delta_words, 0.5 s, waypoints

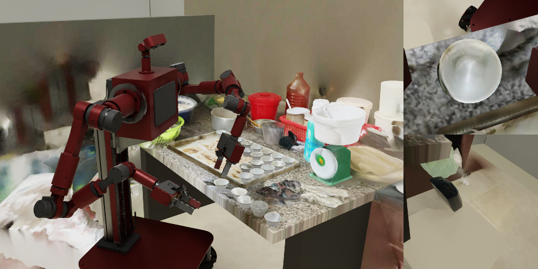R -30 741 1264, 86 36 -35, -24 -31 -92, 92. L 82 731 1557, -35 93 -11, -31 0 95, 75. Camera 820, 0 34 94, 100 0 0

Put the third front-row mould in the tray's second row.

R right 0 tipaway 0 L left 1 down 8 away 1 tipaway 0 open 6
